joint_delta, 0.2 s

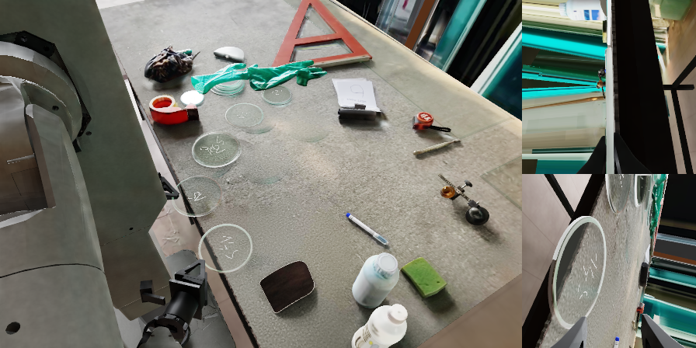R joints 6 -81 81 127 59 -27 -31, 155 -170 77, 63 71 -32, 19 26 95, 37. L joints -20 61 -60 -106 -67 14 -48, 175 127 4, 65 -76 -1, -1 1 -100, 5. Camera 118 -528 804, 31 57 -76, 88 -47 0

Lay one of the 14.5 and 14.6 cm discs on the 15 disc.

R506502503492488505472501 L498499503500500498498495
